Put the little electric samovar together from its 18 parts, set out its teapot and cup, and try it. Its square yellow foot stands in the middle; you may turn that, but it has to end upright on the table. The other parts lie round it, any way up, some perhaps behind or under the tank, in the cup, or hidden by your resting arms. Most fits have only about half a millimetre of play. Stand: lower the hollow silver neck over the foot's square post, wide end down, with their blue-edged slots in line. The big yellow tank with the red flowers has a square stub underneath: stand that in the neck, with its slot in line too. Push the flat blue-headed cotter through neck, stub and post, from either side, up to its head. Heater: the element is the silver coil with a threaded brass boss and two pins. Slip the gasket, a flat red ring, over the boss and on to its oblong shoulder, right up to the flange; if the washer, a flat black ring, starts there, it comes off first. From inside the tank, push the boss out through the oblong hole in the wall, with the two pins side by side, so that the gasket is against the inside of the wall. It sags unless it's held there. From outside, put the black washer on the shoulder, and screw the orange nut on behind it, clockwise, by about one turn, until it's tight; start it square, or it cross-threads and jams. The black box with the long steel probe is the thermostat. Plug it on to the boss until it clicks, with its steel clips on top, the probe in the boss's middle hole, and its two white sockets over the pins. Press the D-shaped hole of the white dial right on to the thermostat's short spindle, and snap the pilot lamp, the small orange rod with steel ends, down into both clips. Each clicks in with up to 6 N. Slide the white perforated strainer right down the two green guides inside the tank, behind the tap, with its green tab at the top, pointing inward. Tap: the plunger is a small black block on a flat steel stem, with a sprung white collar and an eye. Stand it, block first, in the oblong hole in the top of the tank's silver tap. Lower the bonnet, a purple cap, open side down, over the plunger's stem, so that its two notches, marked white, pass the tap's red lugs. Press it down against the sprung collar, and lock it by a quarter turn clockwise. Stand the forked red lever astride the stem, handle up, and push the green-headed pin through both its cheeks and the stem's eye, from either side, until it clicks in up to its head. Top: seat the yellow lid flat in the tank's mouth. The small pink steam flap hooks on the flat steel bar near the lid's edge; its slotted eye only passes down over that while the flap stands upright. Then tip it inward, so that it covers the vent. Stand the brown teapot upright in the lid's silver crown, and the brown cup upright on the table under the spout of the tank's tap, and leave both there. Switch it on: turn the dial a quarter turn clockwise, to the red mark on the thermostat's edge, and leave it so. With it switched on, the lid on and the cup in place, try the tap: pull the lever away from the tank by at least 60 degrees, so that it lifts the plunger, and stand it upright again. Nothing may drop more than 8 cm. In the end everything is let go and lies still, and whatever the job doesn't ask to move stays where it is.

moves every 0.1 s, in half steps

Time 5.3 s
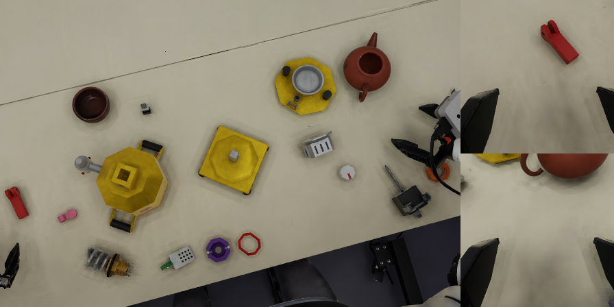C578 R578703307438562548568512572080e587664243 L406699257502563578599512488080e444662200

R488484491504504501493
R477466484508508502493
R444436469521520509486
R417416460532528513489
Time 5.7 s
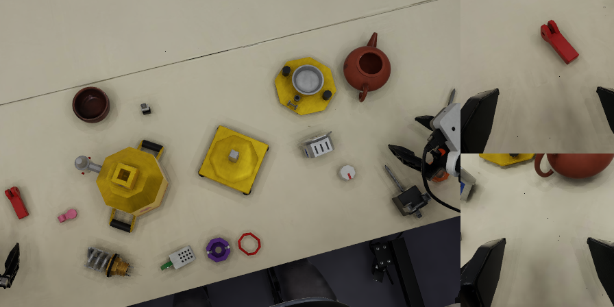C578 R574700301442560556574509567066e588667232 L406699257502563578599512488080e444662200

R392422444540536515487
R386434443546540515492
R393476439542540512500
R401506440541538507500
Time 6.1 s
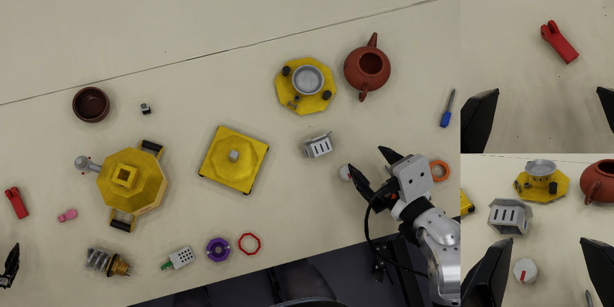C578 R557694291452541578587506550057e579676211 L406699257502563578599512488080e444662200

R422524456532526503500
R437524469526514502500
R462514485515504499500
R478510489
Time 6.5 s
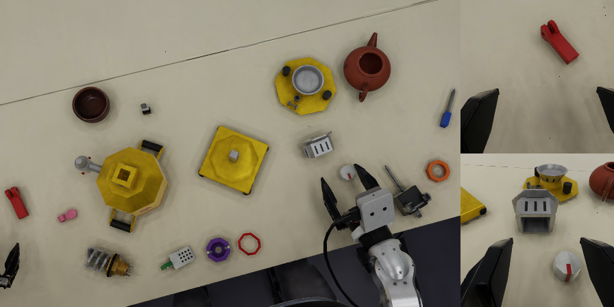C578 R547698285464528589593500538057e566677200 L406699257502563578599512488080e444662200

R487500493
R491502494
R493502494
R493502494
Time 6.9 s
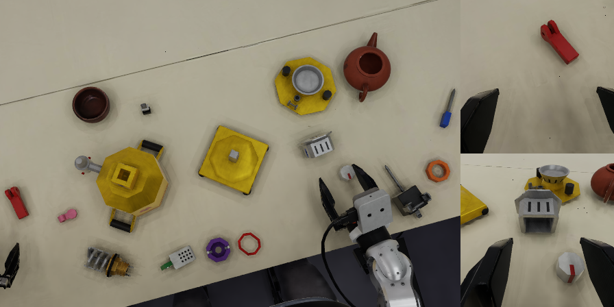C578 R546699285464528589593499538057e566677200 L406699257502563578599512488080e444662200

R495500495
R497498497
hold
hold
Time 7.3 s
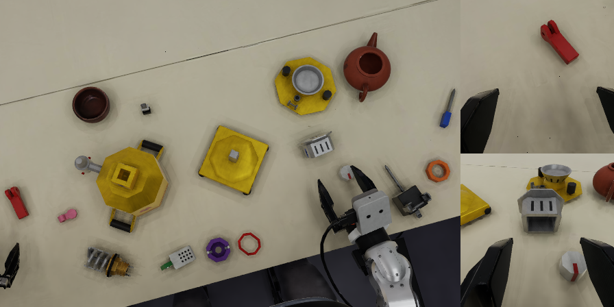C578 R546699284463528589592500538057e566677199 L406699257502563578599512488080e444662200

hold
hold
R495506511
R488512524
R484522533
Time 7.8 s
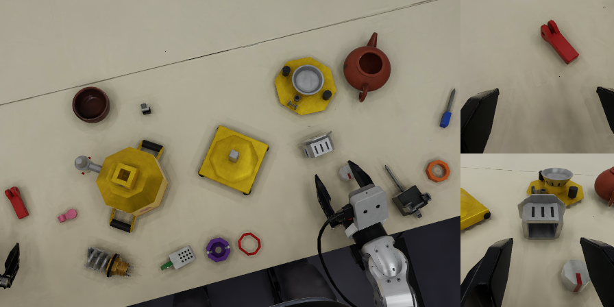C578 R544699287463526589592500538057e565678202 L406699257502563578599512488080e444662200

R484526533
R485526529
R492518517
R495516513
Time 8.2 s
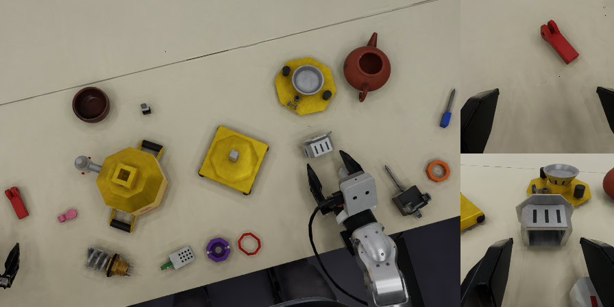C578 R542702292463527589592500538057e564681207 L406699257502563578599512488080e444662200

R494512515
R492510519
R492510517
R495508511
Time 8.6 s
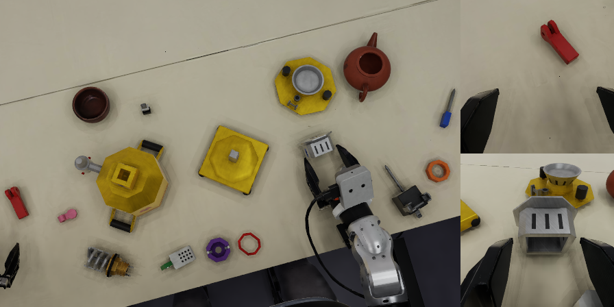C578 R541703294464527589593500538057e563683210 L406699257502563578599512488080e444662200

R495508511
R495506513
R493506515
R496506509
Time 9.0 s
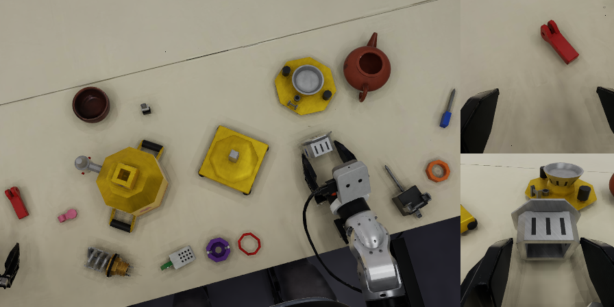C578 R540704296464528589593500538057e563683211 L406699257502563578599512488080e444662200

R497504503
R498502502498500500460
R498502502498500500460
R499500504500500500460
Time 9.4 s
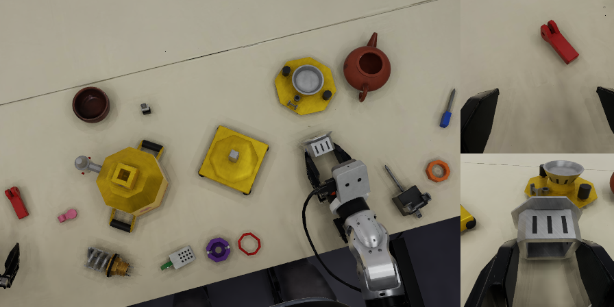C578 R540704296464528589593500538044e563683212 L406699257502563578599512488080e444662200

R499500504500500500460
R500500502500500502460
hold
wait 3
R500490500
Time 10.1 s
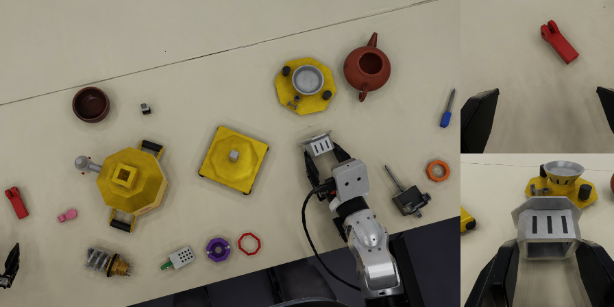C578 R540704297464528589593500538044e563683212 L406699257502563578599512488080e444662200

R500482500
R496466499501496494490
R494450501503492488490
R482454498503478470490
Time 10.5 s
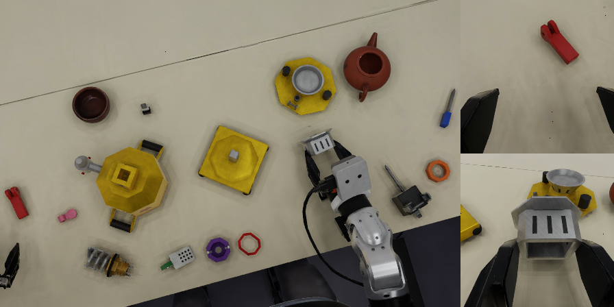C578 R540700297463531588592498540044e564683212 L406699257502563578599512488080e444662200

R470466495502468455490
R464480494503458443490
R461486491502456439490
R461490491501454434490
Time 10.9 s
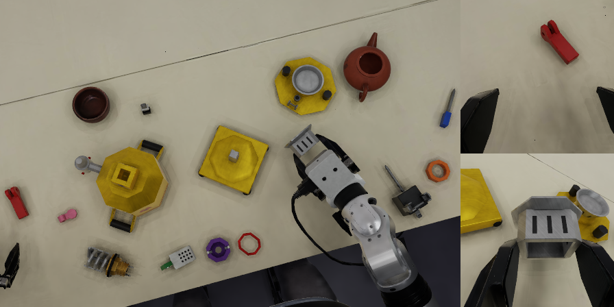C578 R532696296453545576570467563044e573681224 L406699257502563578599512488080e444662200

R463492490501454434490
R468496489499456432490
R470498489499456432490
R472498489499456432490
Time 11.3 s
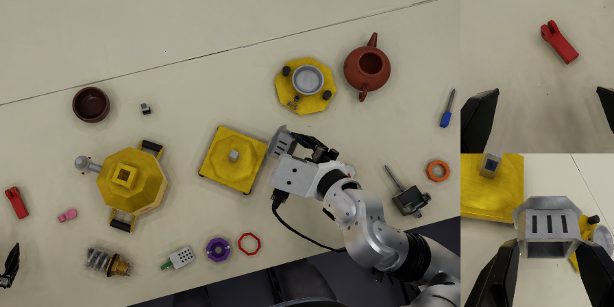C578 R524693295454564561529445579044e577673245 L406699257502563578599512488080e444662200

R476502488499458432490
R477502491499458432490
R479504491499458432490
R484504496500460430490
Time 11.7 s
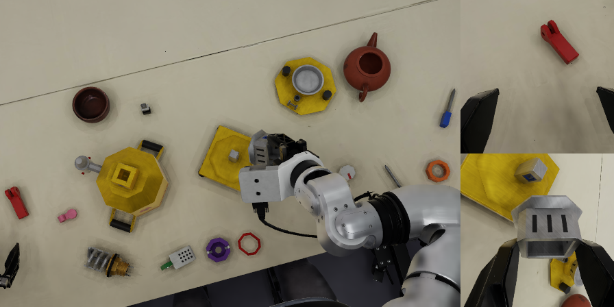C578 R518691293467580550481442579044e569658265 L406699257502563578599512488080e444662200

R484506496498460430490
R480504497498460430490
R480500499500460430490
R479496503501460433490
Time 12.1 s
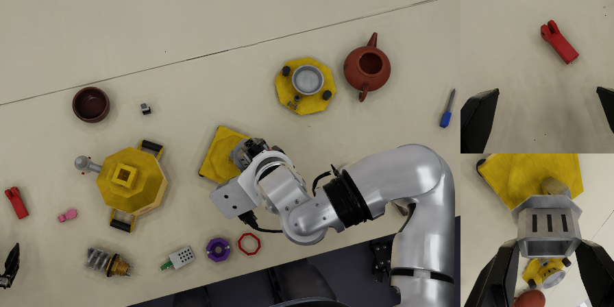C578 R513691291486589544441457569044e556643274 L406699257502563578599512488080e444662200

R478492507501460433490
R475488511501460434490
R473484512502460439490
R479484512502470453490
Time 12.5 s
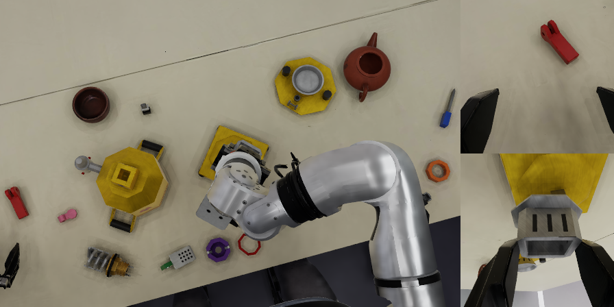C578 R507690290514589544411492544044e540632273 L406699257502563578599512488080e444662200

R481484512502478466490
R489486512502492484490
R491486512
R494486509
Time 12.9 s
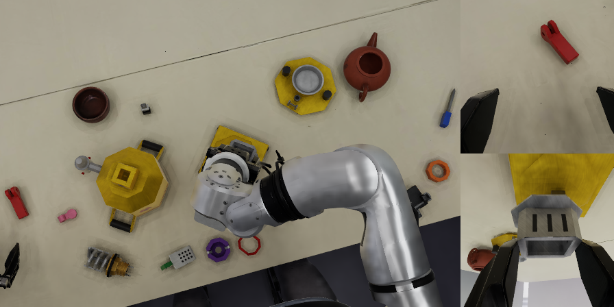C578 R506690291521587545407503537044e536631272 L406699257502563578599512488080e444662200

R494486509
R494486509
R494486509
R491488510
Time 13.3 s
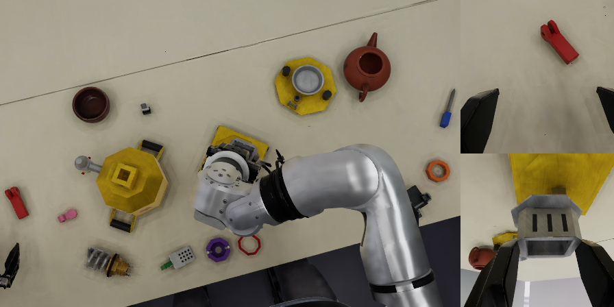C578 R506689291521587545408503538044e536631272 L406699257502563578599512488080e444662200

R492490506
R495494503
R498496502
hold
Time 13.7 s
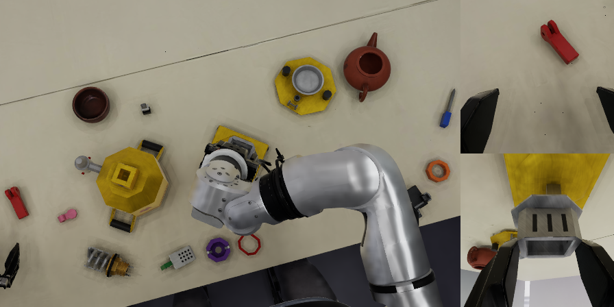C578 R505688292520587546408501538044e536630272 L406699257502563578599512488080e444662200

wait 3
R495502503502498500490
R489502504505498503490
R489506504
R491510502
R497510503
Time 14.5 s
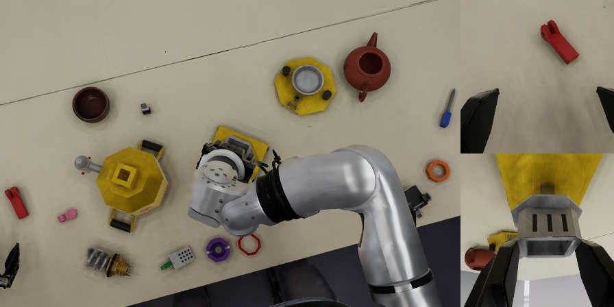C578 R504689292519586547408500539044e535631271 L406699257502563578599512488080e444662200

R498506502e495496497
R500504502e497494497
R502504500
R502506500
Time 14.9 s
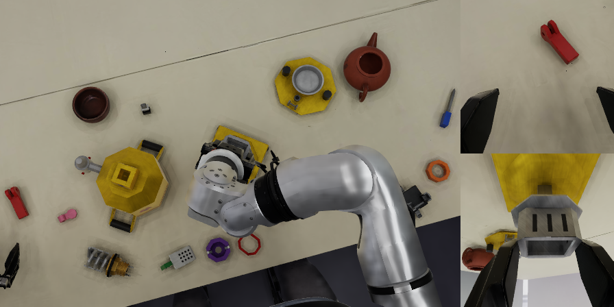C578 R503689292518586548407499538044e534630271 L406699257502563578599512488080e444662200

hold
hold
hold
hold
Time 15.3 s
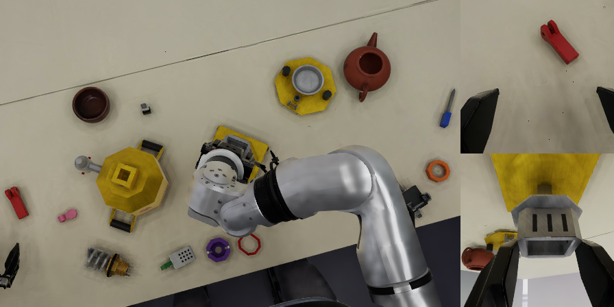C578 R504689293518586548407499538044e534630271 L406699257502563578599512488080e444662200

hold
R500504498
R500506500
R500508502498500502490
R500508502
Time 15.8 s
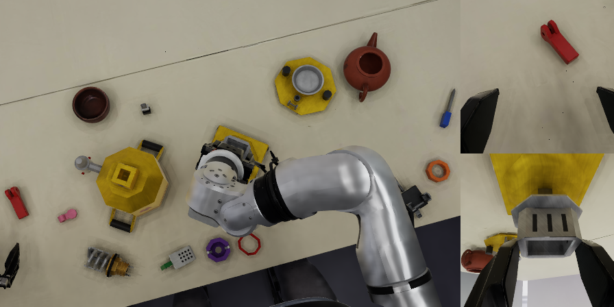C578 R504691292518586548407499538044e534631271 L406699257502563578599512488080e444662200

R500508502
R500508502
R500510500
R500512500
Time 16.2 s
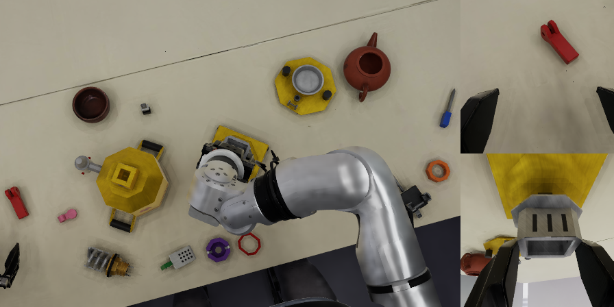C578 R504692293518586547407499538044e534632271 L406699257502563578599512488080e444662200

R500512498
R500512498e491500496
R500512498e491500496
R500512500
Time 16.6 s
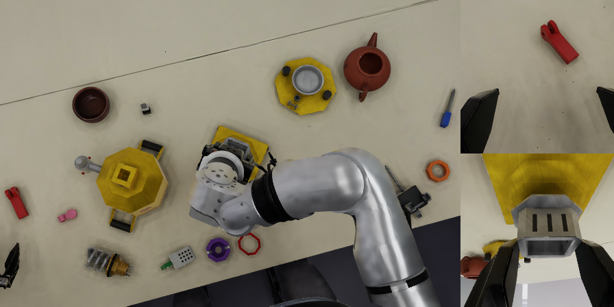C578 R504694293518586547407499538044e533633271 L406699257502563578599512488080e444662200

R500510500
R500512500
R500512500
R500510500
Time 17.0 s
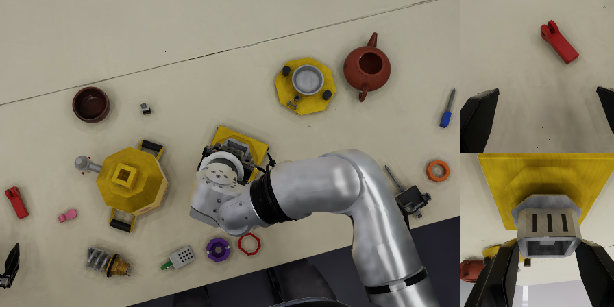C578 R504696293518586547407499538044e532634271 L406699257502563578599512488080e444662200

R500510498
R500512498
R500514498
R500514498
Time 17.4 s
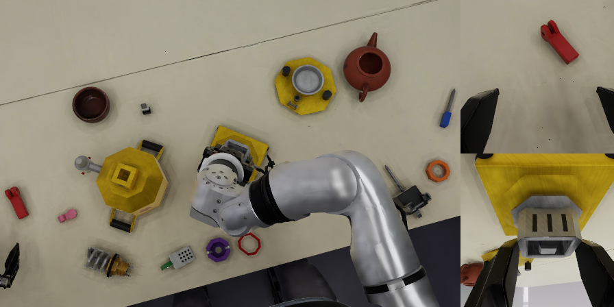C578 R504698293518586547408498538044e532635271 L406699257502563578599512488080e444662200

R500508498
R500500500500500500490
hold
R500498500
hold
R500500498500500500514 L507496504502508509500
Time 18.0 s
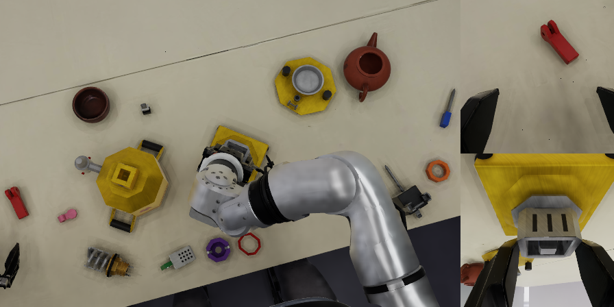C578 R504698293518586547408499539044e532636271 L406699257502563578599512488080e444662200

R500500498500500500510 L513494505502516517500
R499492496500500500508 L528488511506532536493
R496484491 L538484515508544547493
R495468485500502502500 L547478519512552556492
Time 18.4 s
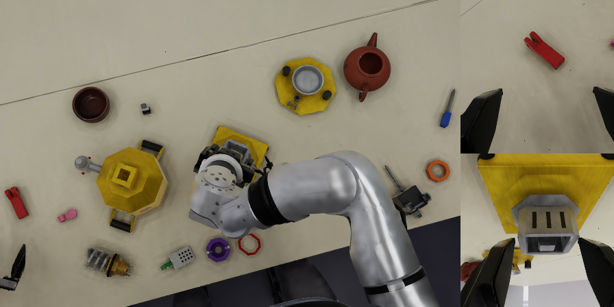C578 R503696292518586547408498538053e532634271 L410697258504561579590533470073e445662196

R498458481499506504500 L548476521511554560495
R518460486494520515500 L553480520511556560494
R534468493490530524500 L553478520511556560500
R554476504485544538500 L553478518511556560494
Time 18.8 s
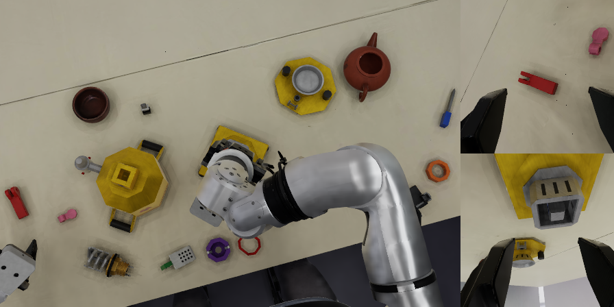C578 R508690292516589542415490551053e539631272 L418693262509558581558563448066e446662194

R562484508484550544500 L554480516510556562495
R567484513485556548500 L554480516511558560494
R562482514485554550500 L552482514511556560500
R560480516486554550495 L550482514511556560494
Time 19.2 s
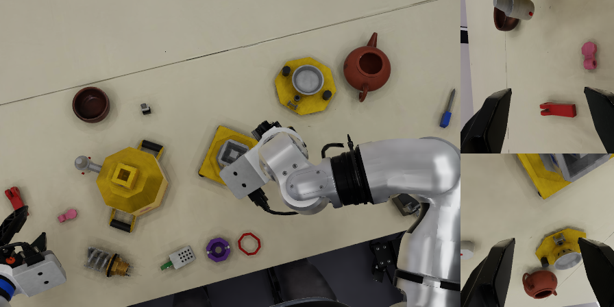C578 R523688295503595530445477580052e559633273 L427690265515558580511580440058e445660193

R556478517486554552495 L550480515511556560495
R555474519488554553495 L550480514511554560494
R557472521488554553500 L550480514511554560500
R552470522490552553500 L548480513511554560494
